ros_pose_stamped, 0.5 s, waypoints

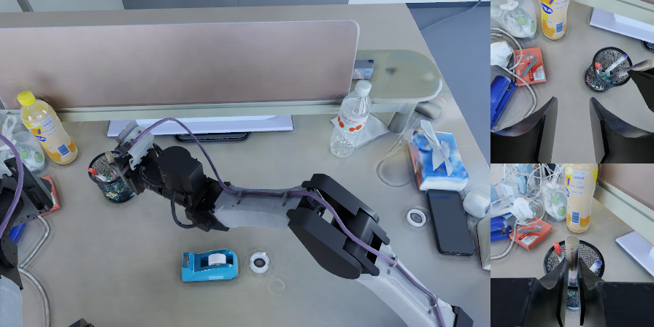R 360 297 140, 50 86 3, 86 -50 2, 10. L 265 405 208, 90 15 -41, 23 -96 15, 36. Camera -78 43 762, 56 -2 -82, -4 -100 0
right_pose: {position: {x: 0.3597, y: 0.2970, z: 0.1404}, orientation: {x: -0.601, y: -0.354, z: -0.625, w: 0.351}}
right_gripper: {position: 0.0099}
left_pose: {position: {x: 0.2650, y: 0.4052, z: 0.2084}, orientation: {x: 0.829, y: 0.138, z: 0.542, w: 0.001}}
left_gripper: {position: 0.0358}

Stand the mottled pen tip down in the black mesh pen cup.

right_pose: {position: {x: 0.3589, y: 0.2969, z: 0.1396}, orientation: {x: -0.600, y: -0.353, z: -0.626, w: 0.351}}
right_gripper: {position: 0.0379}
left_pose: {position: {x: 0.2652, y: 0.4049, z: 0.2085}, orientation: {x: 0.829, y: 0.138, z: 0.543, w: 0.001}}
left_gripper: {position: 0.0356}
